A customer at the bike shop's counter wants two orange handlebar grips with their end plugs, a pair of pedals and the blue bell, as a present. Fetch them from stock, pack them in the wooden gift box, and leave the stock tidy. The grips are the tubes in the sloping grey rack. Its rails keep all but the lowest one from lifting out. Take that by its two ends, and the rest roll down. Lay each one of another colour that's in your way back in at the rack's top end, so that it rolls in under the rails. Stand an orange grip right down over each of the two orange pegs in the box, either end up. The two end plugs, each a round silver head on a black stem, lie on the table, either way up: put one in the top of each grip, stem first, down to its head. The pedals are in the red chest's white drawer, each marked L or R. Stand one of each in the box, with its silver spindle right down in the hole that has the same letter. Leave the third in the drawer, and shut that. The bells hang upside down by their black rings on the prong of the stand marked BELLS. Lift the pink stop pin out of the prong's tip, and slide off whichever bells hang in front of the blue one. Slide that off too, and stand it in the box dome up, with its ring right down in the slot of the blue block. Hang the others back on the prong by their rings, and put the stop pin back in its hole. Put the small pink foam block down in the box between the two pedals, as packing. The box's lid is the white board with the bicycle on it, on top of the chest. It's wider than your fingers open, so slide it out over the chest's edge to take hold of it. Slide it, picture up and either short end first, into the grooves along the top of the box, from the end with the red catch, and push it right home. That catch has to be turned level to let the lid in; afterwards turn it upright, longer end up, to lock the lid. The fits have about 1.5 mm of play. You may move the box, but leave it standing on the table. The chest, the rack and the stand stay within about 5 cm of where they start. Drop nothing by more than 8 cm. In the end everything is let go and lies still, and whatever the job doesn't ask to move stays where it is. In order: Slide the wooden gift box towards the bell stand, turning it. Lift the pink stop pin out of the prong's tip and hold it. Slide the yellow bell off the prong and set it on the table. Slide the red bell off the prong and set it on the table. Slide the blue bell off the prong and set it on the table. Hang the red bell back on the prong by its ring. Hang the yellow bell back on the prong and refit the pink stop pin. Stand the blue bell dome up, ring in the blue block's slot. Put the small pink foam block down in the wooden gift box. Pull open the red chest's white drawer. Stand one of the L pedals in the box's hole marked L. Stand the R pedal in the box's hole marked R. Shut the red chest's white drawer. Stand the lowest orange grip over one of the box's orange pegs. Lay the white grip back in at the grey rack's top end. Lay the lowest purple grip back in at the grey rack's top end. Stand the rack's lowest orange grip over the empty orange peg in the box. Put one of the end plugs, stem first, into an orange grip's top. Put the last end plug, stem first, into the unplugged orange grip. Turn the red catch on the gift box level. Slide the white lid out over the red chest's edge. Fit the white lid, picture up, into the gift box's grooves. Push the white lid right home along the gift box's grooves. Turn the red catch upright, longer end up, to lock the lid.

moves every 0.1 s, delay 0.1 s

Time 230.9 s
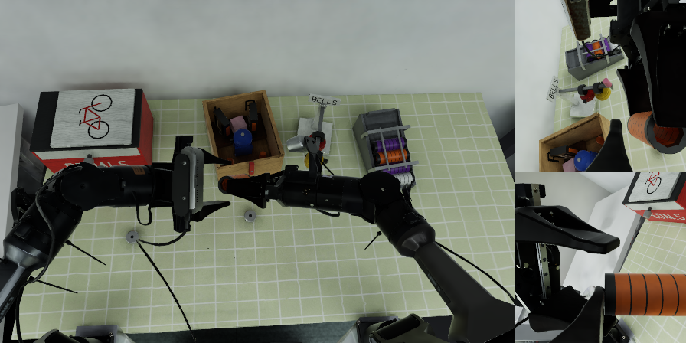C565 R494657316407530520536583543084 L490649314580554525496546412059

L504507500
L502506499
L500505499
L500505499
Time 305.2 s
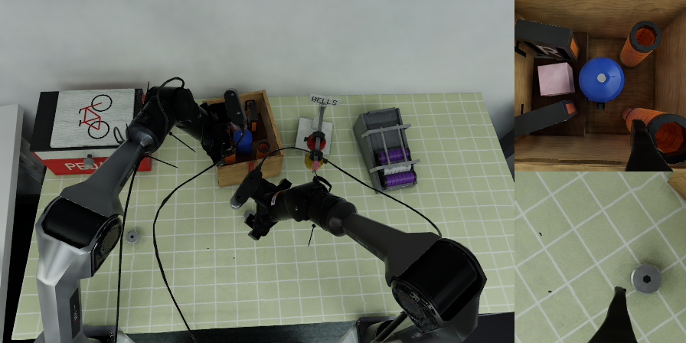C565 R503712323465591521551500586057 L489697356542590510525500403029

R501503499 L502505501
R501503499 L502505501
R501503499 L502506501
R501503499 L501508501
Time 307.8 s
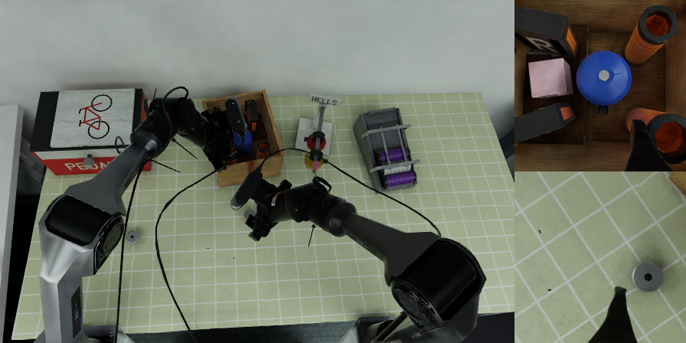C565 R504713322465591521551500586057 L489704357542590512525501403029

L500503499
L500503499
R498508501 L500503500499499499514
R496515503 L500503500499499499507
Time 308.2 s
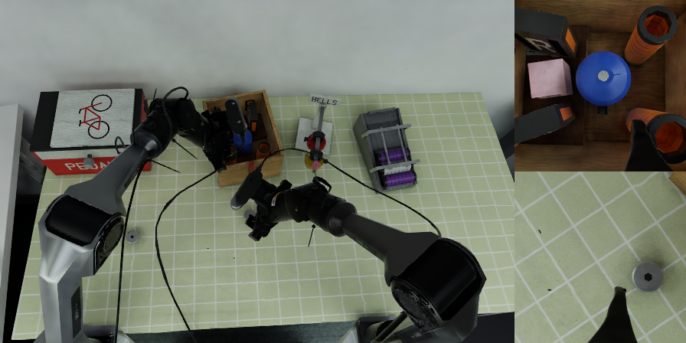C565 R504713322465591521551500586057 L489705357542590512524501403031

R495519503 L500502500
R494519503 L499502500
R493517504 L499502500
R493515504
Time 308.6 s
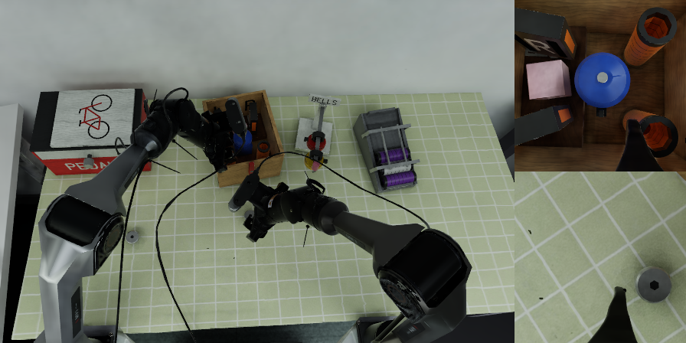C565 R502719323466592521551500586057 L490705357543589512525500403036

R494512504 L498491500
R494509504 L498481500
R495504503 L493469498499497500520
R496500503 L488458497500494501520
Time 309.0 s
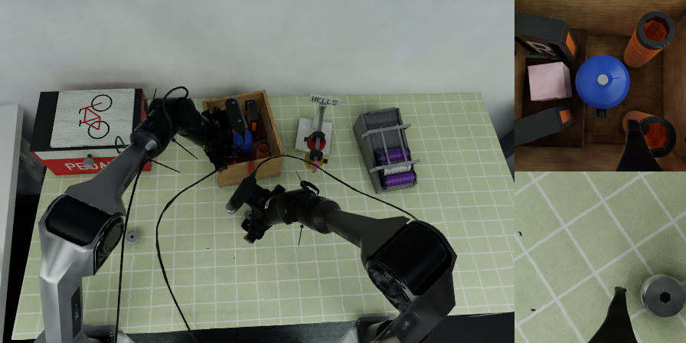C565 R501723324466592520551500586057 L490704357543589511525500403036

R497498503 L488464499501494501511
R497497503 L478472497502488501500
R497497503 L468481494502482501500
R497497503501500501463 L459489491502477501500
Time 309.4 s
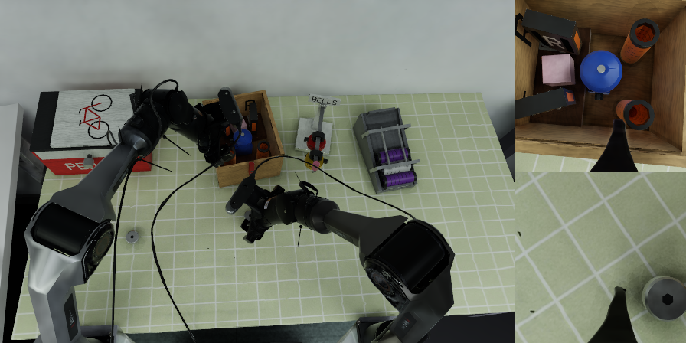C565 R501724324466592520551500586057 L486694354542590514533499406056

R497497503501500501463 L456492491503475501500
R497497503501500501477 L457497489503476501500
R497498502501500501491 L457500487503477501500
R497498502501500501492 L468499491503483501500
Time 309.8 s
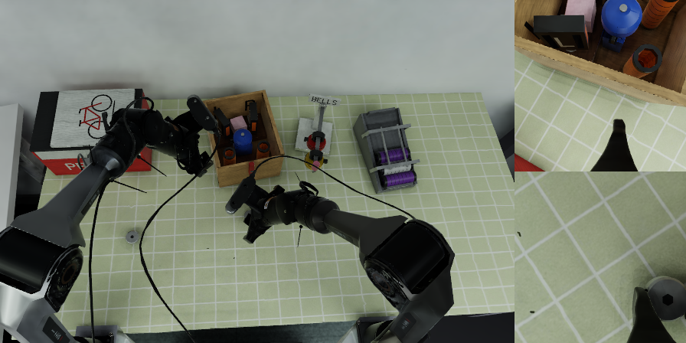C565 R501724324466592520551500586029 L472693349535591524556500417056

R498498502501500501492 L469501489503484501500
R498498502 L468503487503483500500
R498498502 L469504486503484500500
R499498501 L469506485503484500500
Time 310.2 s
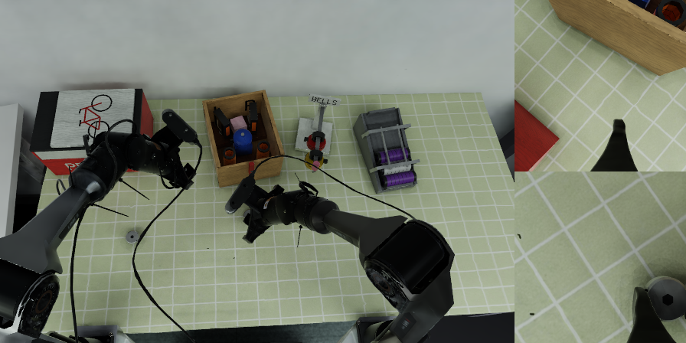C565 R501724324466592521551500586029 L462696342529591530570501429056

R499498501 L469508482503484500500
R499498501 L468509480503483500500
R498489502 L468510479503484500500
R498480502 L469510478504484499500
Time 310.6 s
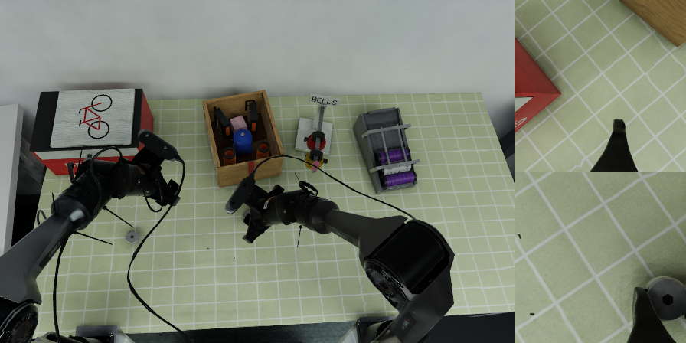C565 R501724324466592521551500586029 L453700334523591535581502442056

R497472503 L469511477504485499500
R498476502 L479506486504489499500
R495471507500498502490 L481506486504490499500
R492466512501497502490 L480508483504489499500
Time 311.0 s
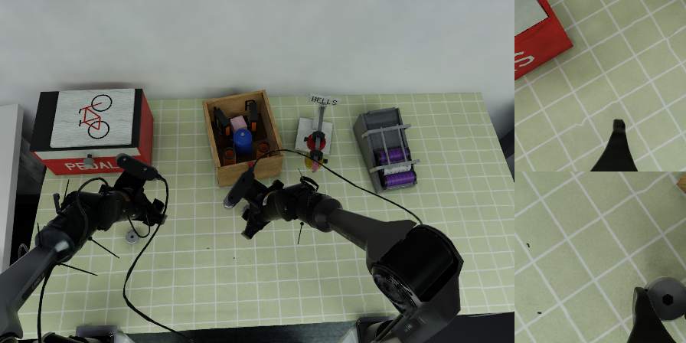C565 R500718325465591521551500586029 L445705325518590539589502455056

R488458517501496503490 L476512476504488499500
R493467514501497502490 L482508484503491499500
R495469517501497502490 L485506486504492499500
R494469520501497502490 L486505486504493498500
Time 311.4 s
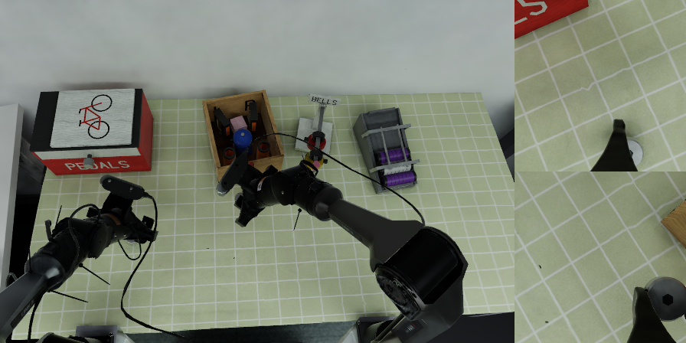C565 R496709329462590520548501588029 L439709318514590541593502464056

R491464525502496502490 L484508482504491498500
R494473519501496501490 L487506487503493499500
R495476521501495500490 L490504490503494498500
R495477524501495499490 L491503492504495499500
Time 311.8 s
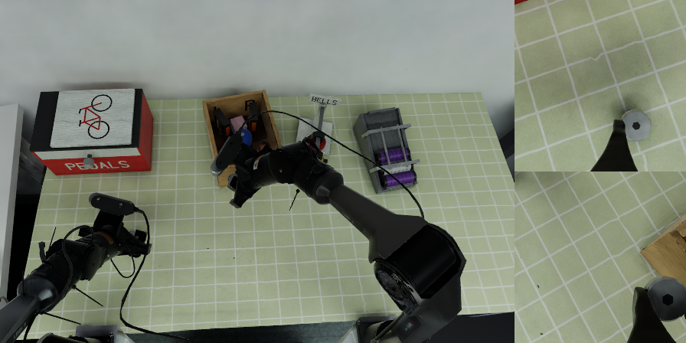C565 R491698336458588521545500589029 L435713310512589544596501472056

R493473530502494499490 L491504490504495499500
R496479523501495499490 L493502493503496498500
R498485526500495498490 L495500496503497499500
R500491527499494497490 L497499498503498499500
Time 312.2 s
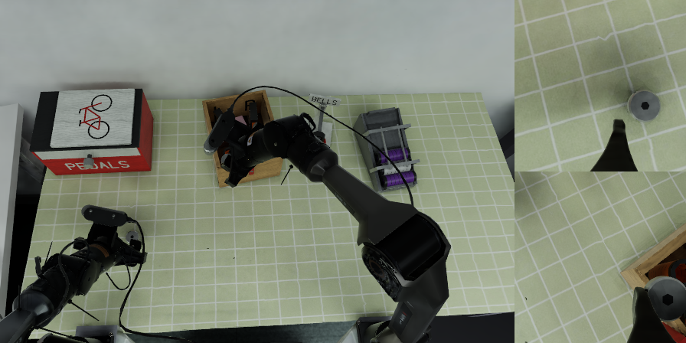C565 R488691345456588521540498592029 L432715306511588546597500477056

R500493529499494496490 L497499498503497499500
R502495522500495496490 L498498500503499499500
R503502515499496496490 L499497502
R504508509498497497490 L500497503
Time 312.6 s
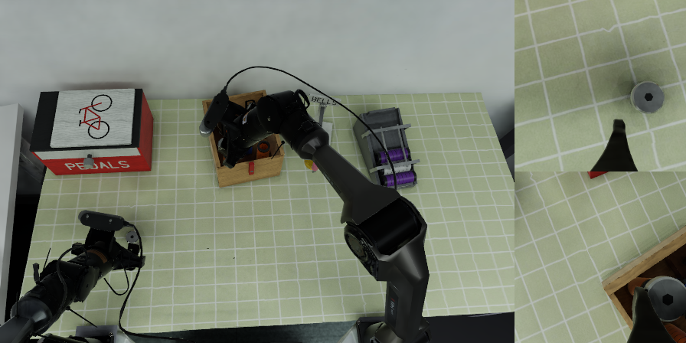C565 R486689353457589518535498594029 L431716305510588547598500479056

R504511508497498497490 L500496503
R505510507498499497490 L500496503
R504507506498499498490 L500496503
R504504504 L500497503
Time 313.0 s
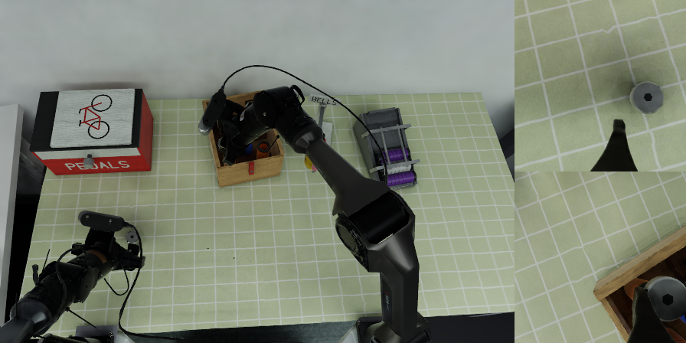C565 R486694356460590515533499594029 L431716305511588547598500479056

R505503503 L500497503
R504504502499500499490 L500497503
R504506502 L500497503
R504505502 L500497503
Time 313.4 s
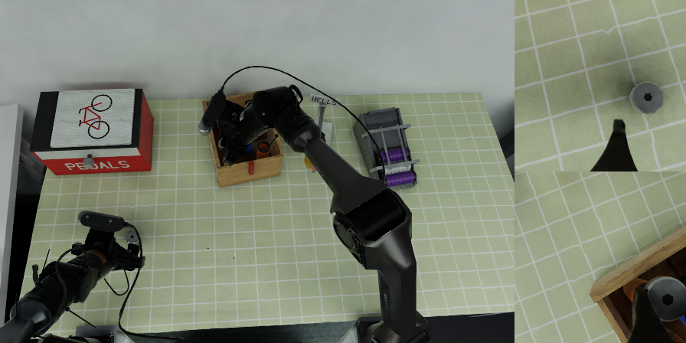C565 R486695357460591514532499595029 L431716305511588547598500479056

R504503502 L500497503
R504501502 L499498502
R504501502 L499499502
R503500501
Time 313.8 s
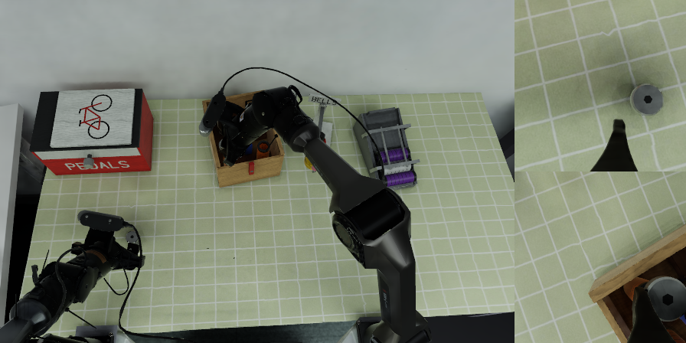C565 R487696357461591514532499595029 L431715305511587548598500479056

hold
hold
hold
hold
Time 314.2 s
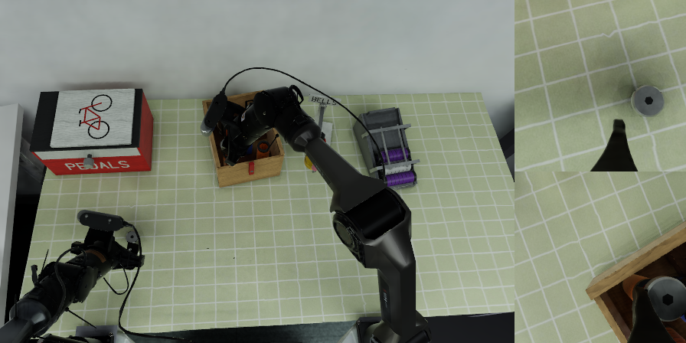C565 R487697357461591514532500595029 L431715305511587548598500479056

R501501500500500499490
R503503499
R504505499
R505507499
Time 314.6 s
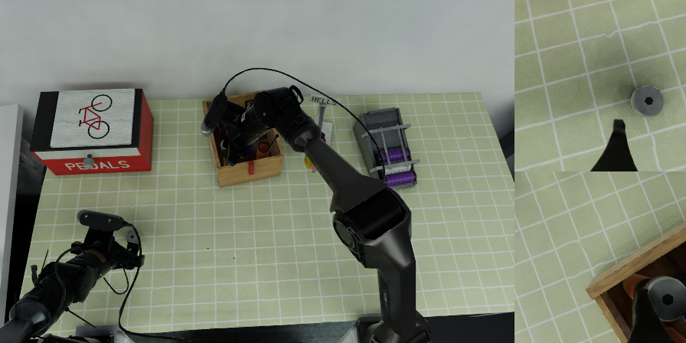C565 R487697357462591513532500595029 L431715305511587548598500479056

R504504500
R502502501
hold
R500497501
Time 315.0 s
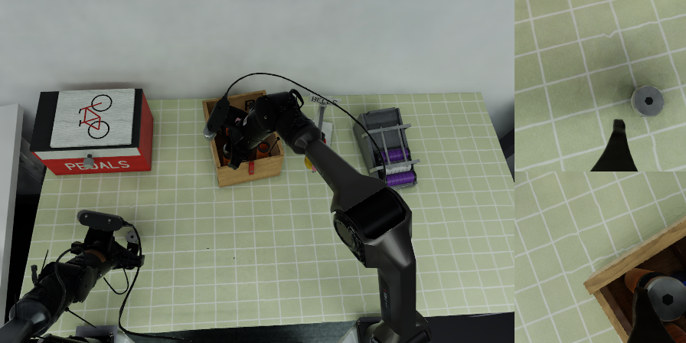C565 R489700356463592513532500595029 L431715305511587548598500479056

R500496500
R500496500
R500496500
R500495500
R500495500
R500495500
R500495500
R500495500
R499496500
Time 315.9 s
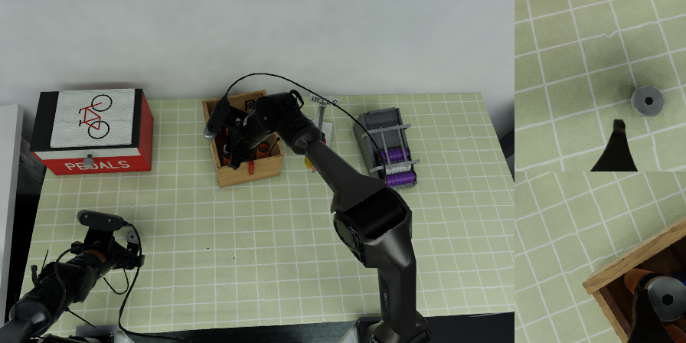C565 R489701356463592513532500595029 L431715305511587548598500479056

R499497500
R499498500
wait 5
R499501500500499502490
hold
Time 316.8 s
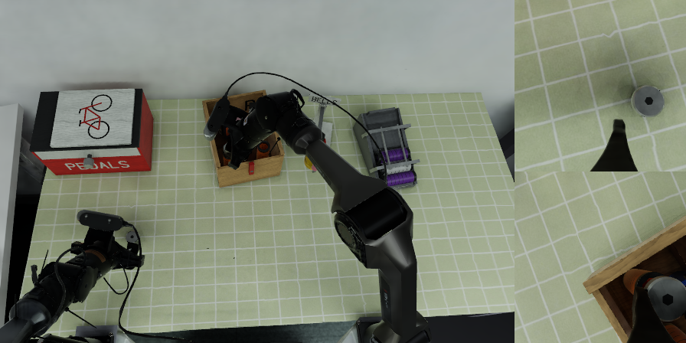C565 R489700356462592513532499595029 L431715305511587548598500479056

hold
R501502501
R501503500
R501505500
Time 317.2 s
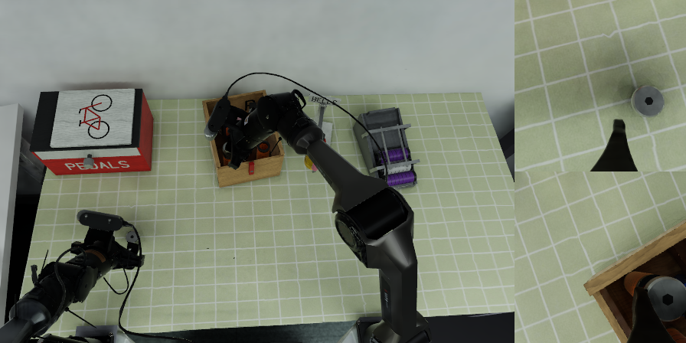C565 R488700356460591513531500595029 L431715305511587549598500479056

R500506500
R500508500
R500509501
R500508500
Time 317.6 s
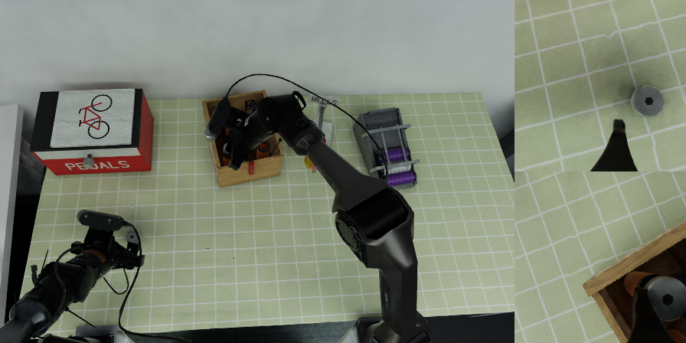C565 R488701356460591514531500595029 L431715305511587549598500479056

R500509500
R500511500
R500510500
R500508500
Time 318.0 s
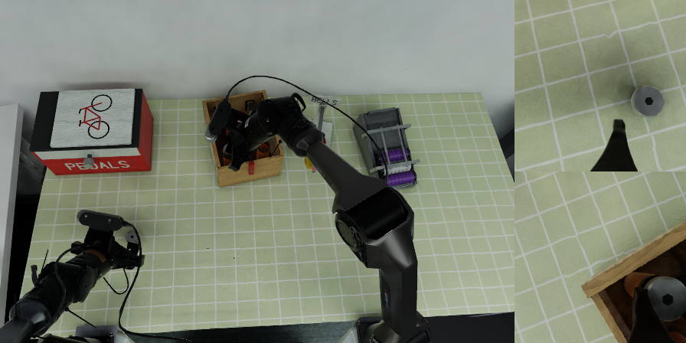C565 R488702357460590514531499595029 L431715305511587549598500479056

R500507500
R501507500
R501507500
R501506500
R501506500
R501506500
R501506500
R501506500
R501505500
R500503499
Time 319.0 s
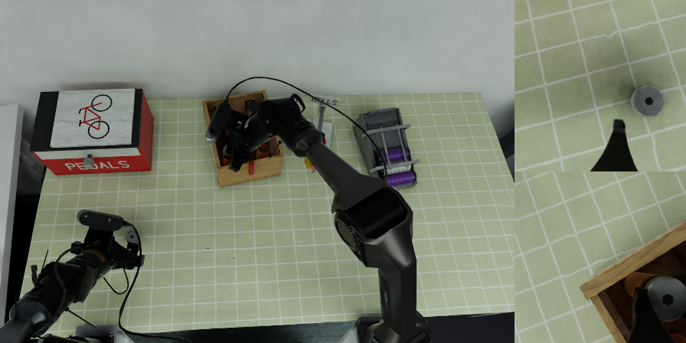C565 R488704357460591514531500595029 L431715305511587549598500479056

hold
hold
hold
R500500500500500499514 L502506504
R500500500500500499507 L503512508
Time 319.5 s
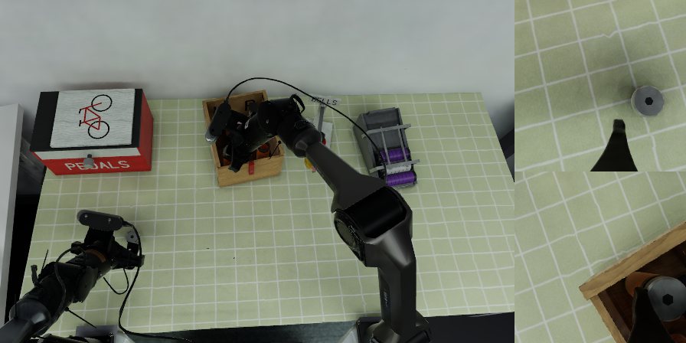C565 R488704357460591513531500595029 L431715305511587549598500479056

L504516511
L504517511
L504516509
L504515507
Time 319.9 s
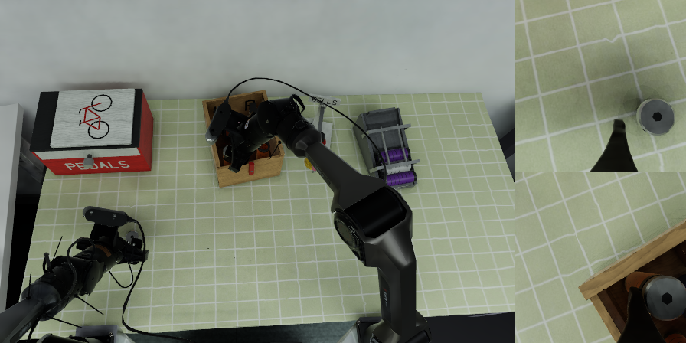C565 R489704357460591513531500595036 L432720309510587548598500480056

R499490499 L504513505
R499480499 L503511504
R505468499500502501500 L502507501
R511460500500504501500 L502504499
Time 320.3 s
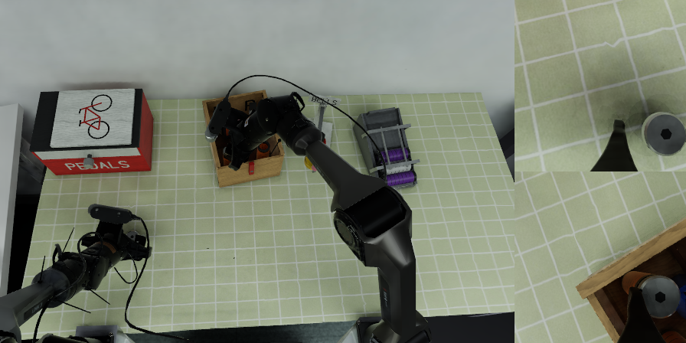C565 R489702357461591514532499595036 L432724312510587549598500480056

R511465500501504501500 L502502498
R523470503502508501500 L501502498
R533475505502512501500 L501502497
R538479506502514501500 L501501497
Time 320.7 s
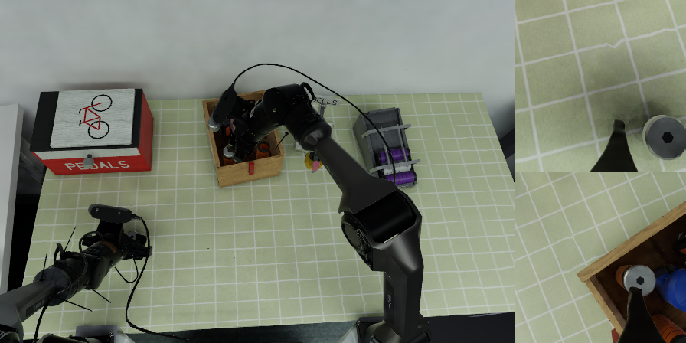C565 R491693358461591516536499593036 L432724312510587549598500480056

R541480506503516501500 L501501497499501501464
R542481506503517501500 L501502497499501501464
R539481505504516502500 L501501497499501501478
R540481503504516502500 L501501497499501500491
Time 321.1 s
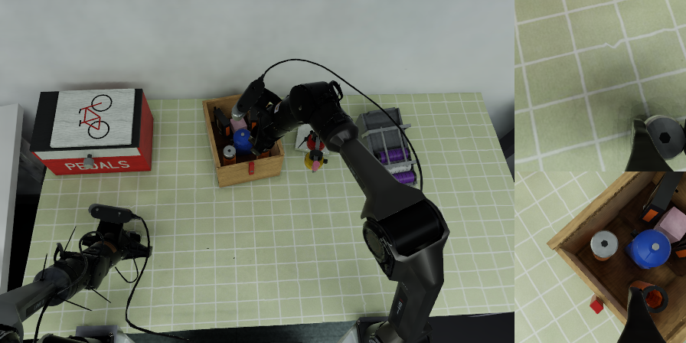C565 R505687360464590524552498585036 L432724312510587549598500480029

R542482501504516502500 L502501497499501500492
R539483500504515502500 L502501497499501500492
R541483499504516502500 L502501497
R542484497504517502500 L502501497
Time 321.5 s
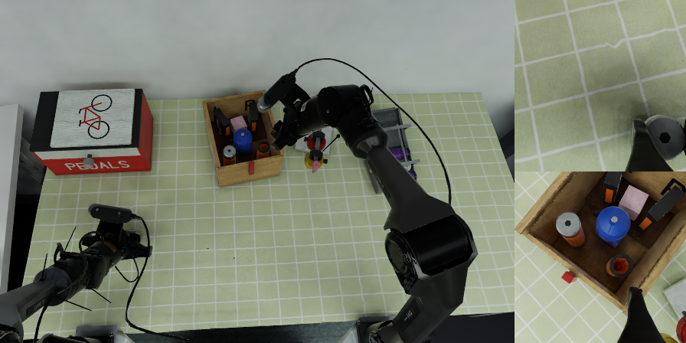C565 R516683360467589532564496577036 L432724312510587549598500480029

R538485496504515502500 L502501497
R538486495505515502500 L502501497
R540486493505516502500 L502501497
R537488492505515502500 L502488499
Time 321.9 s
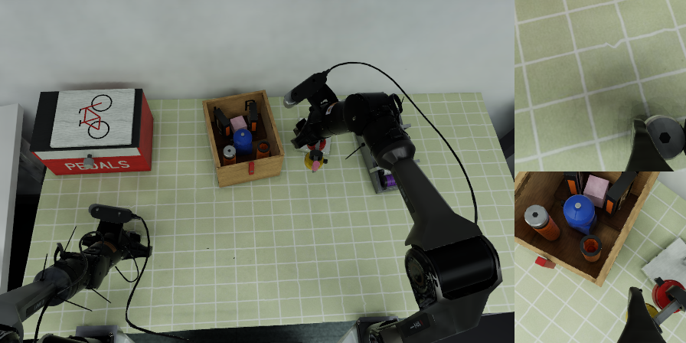C565 R530678359472587540578496563036 L432724312510587549598500480029

R533489492505513501500 L503475500
R522492495504509501500 L509467508500503500490
R515493497503506501500 L513467515500504500490
R511494498502505501500 L516469519500505501490
